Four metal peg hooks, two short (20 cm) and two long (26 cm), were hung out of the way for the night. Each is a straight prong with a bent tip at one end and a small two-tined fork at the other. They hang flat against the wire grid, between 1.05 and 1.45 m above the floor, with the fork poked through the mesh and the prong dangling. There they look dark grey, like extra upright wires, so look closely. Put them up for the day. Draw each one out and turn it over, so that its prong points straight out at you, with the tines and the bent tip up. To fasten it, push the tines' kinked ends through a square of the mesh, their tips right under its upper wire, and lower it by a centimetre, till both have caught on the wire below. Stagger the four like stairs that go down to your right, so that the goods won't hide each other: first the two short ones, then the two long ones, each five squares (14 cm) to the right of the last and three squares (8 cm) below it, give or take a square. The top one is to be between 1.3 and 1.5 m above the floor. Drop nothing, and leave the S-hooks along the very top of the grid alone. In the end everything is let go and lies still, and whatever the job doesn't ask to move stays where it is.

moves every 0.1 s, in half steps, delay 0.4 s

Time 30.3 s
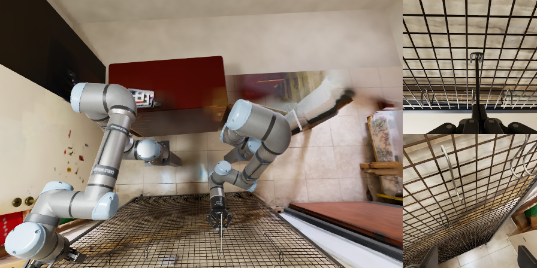C578 R379706177483589458406499534088 L522742181504442419600502503004

L499494478
L499496478
L499504482
L501514488
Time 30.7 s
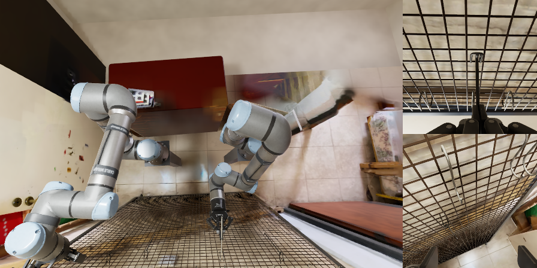C578 R379706177483589458406499534088 L523741178504442419600502503004

L500522498492500499497
L500528504484500501497
L499532510476500500497
L499528512480500499497
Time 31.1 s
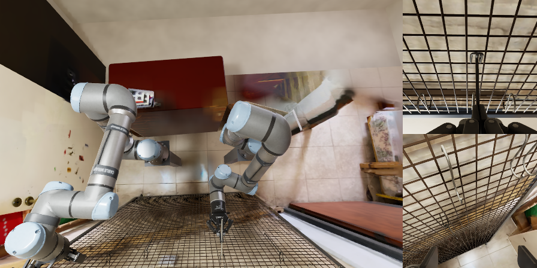C578 R379706177483589458406499534088 L523741176504442419600502503004

L501528510478500499497
L501528508478500499497
L502528506476500498497
L502528504476500498497
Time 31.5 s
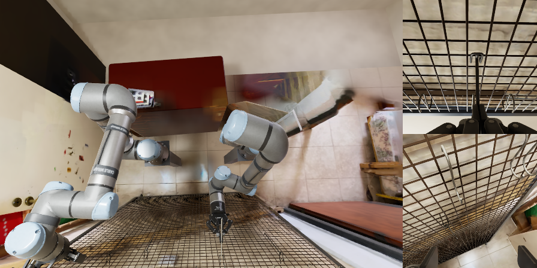C578 R379706177483589458406499534088 L522743176504437422600503503004

L500526504476500498497
L500524502478498499497
L500520502478498499497
L500520500480498499497
